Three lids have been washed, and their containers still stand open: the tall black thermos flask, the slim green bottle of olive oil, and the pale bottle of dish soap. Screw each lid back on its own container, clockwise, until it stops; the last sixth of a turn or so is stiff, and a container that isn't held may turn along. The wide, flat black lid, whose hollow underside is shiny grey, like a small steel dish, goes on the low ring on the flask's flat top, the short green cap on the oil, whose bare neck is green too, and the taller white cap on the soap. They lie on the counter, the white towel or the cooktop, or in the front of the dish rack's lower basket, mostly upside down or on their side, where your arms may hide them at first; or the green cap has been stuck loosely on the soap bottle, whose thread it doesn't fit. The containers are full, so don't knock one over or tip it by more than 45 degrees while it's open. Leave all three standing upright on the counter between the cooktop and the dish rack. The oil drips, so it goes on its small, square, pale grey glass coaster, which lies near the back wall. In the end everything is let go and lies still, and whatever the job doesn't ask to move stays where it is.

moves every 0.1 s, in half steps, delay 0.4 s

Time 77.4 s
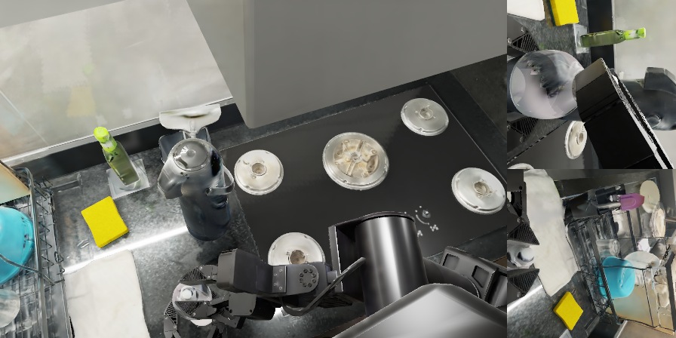C561 R470660279418557512514500599029e594651263 L472684283480534592598501521061e466631146

L502500501e483504504
hold
hold
hold
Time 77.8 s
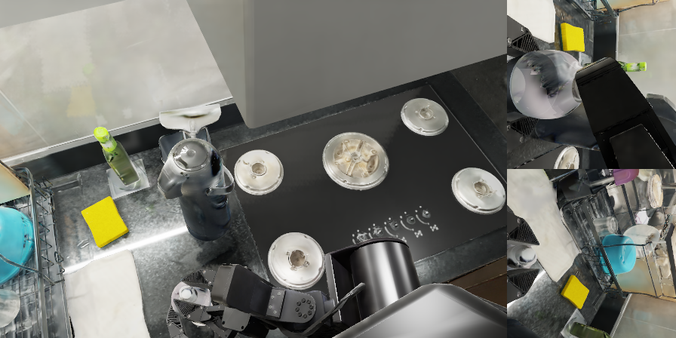C561 R470661279421557524529500596028e590654253 L470684283463534587592501539061e476633148

R500502500500500500528 L502500501501500498540
R500502500500500500528 L502500501501500498540
R499502502500500500524 L502500501500500500538
R498496499499500502510 L499496502500500500520
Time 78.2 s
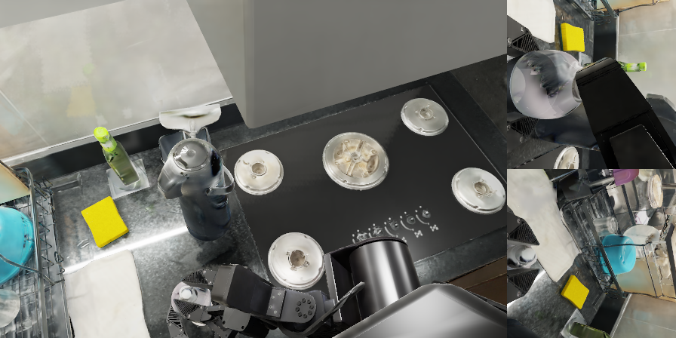C561 R470661279421557524529500596028e590654254 L470684283464534587592501538061e475634148

L499494502500500500508
L497494501
hold
hold
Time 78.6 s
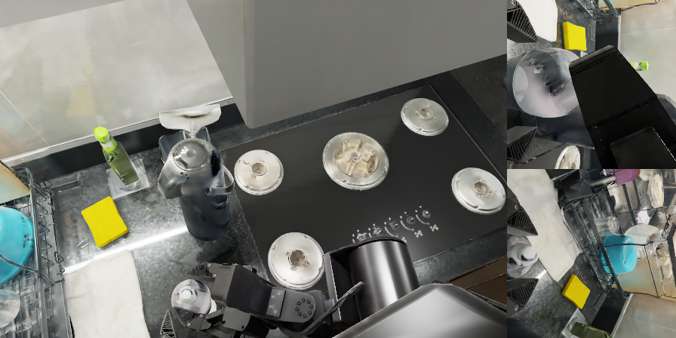C561 R470661279421557524529500596053e590654254 L471685283464535587592500538101e475634148

hold
R506482500500488500500 L500496485500514500500
R512462498500476500500 L502494468500528500500
R514448512504476500500 L499494459499534502500
R514448514504476501500 L502494458499532502500
R507466514504486501500e508476566 L500498472499520502500
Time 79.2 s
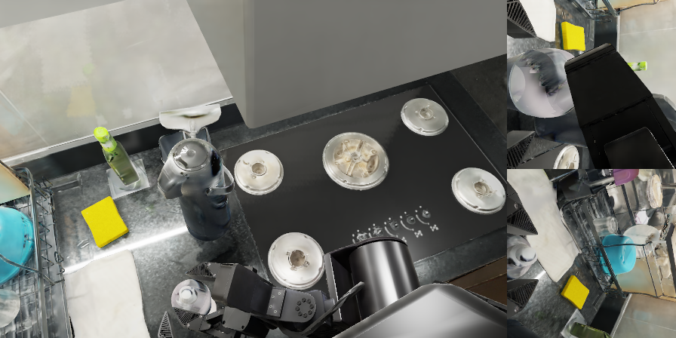C561 R471660277420557519524502597054e590653256 L471684282468534588594499535103e471632146

R509474516504490500500e511474565 L502500475497518501500
R508474512503486499500 L503496477500520500500
R507470514502486501500 L501496477499518502500
R505480509502490501500 L499500480497512501500
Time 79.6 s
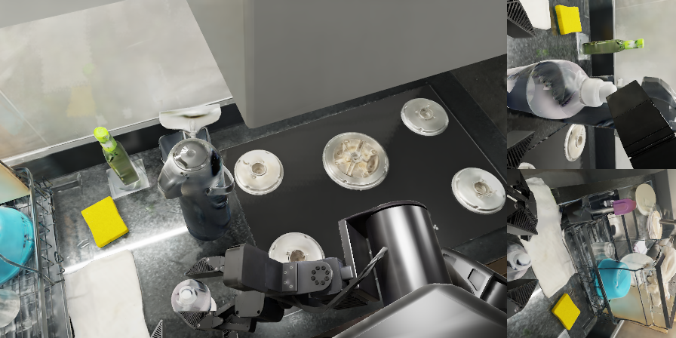C561 R473651277418557506508501600054e590650267 L471683276486534593599500515103e458624141

R503490510e514478536 L500498483499512502500
R500498504e516478530 L501498486500512500500
R501502509 L500502483498512499500
L500500483499512502500
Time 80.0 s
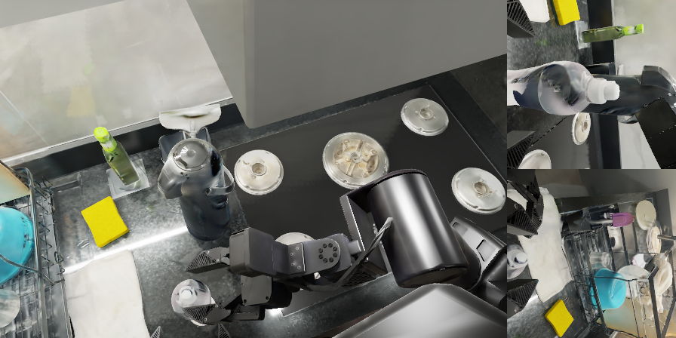C561 R475647278418557498498501600054e592646277 L472682272497534594600500503103e450618140

Re513482522 L500500483499514502500
Re517476528 L501502486498510499500
R501504507 L499502491
hold
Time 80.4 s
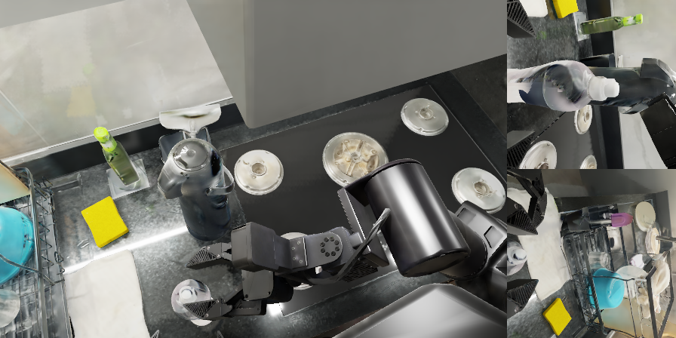C561 R475646279417556498498500600054e594643281 L472681269505534594600500495103e445614140

hold
hold
hold
hold
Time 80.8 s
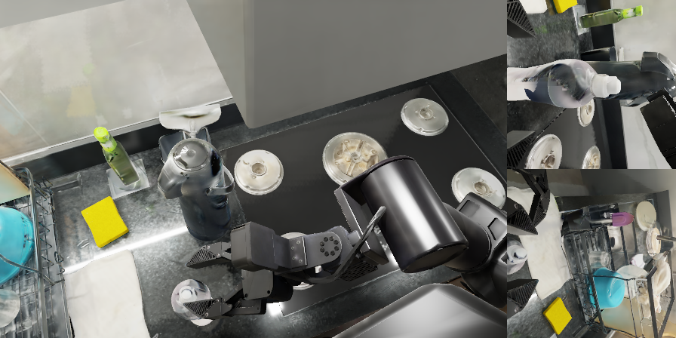C561 R475647279418557498498500600054e596641283 L472681267509534593600500490103e442612140

hold
hold
hold
hold
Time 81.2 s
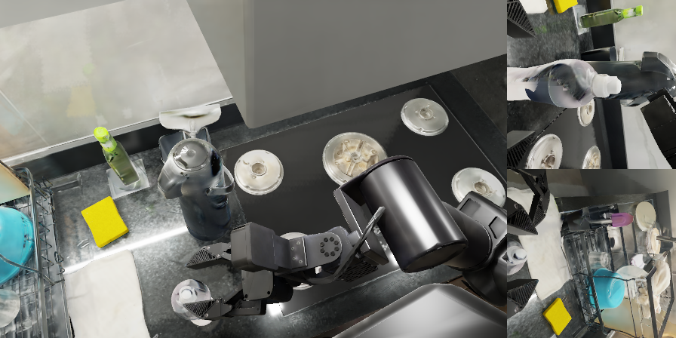C561 R475647279418557498498500600054e596641283 L472681267509534593600500490103e442612140

hold
hold
hold
hold
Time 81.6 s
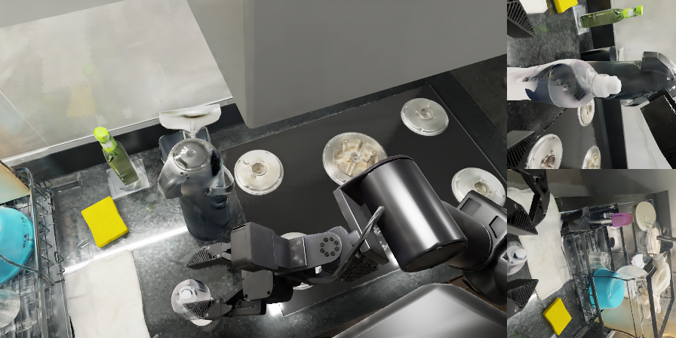C561 R475647279418557498498500600054e596640284 L472681267509534593600500490103e442612140

hold
hold
hold
hold
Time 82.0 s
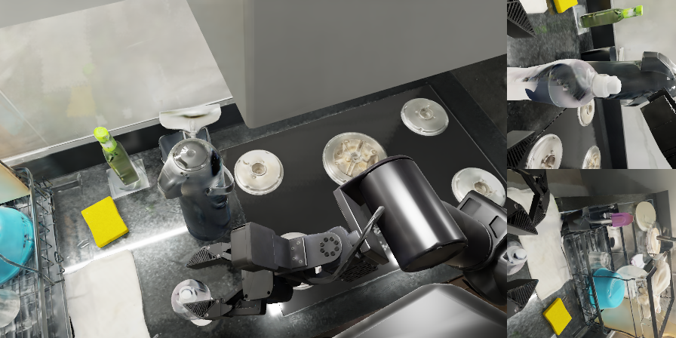C561 R475647279418557498498500600054e596640284 L472681267509534593600500490103e442612140

hold
hold
hold
hold
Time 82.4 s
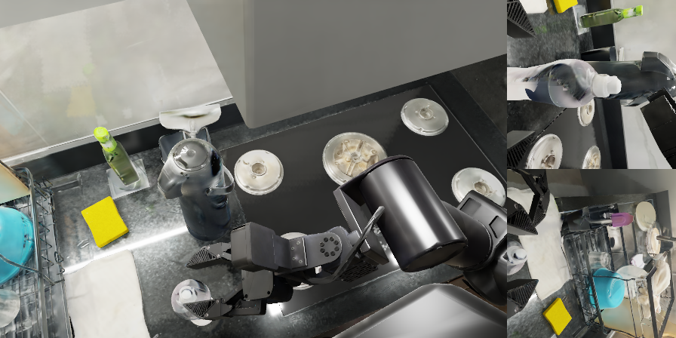C561 R475647279418557498498500600054e596640284 L472681267509534593600500490103e442612140

done
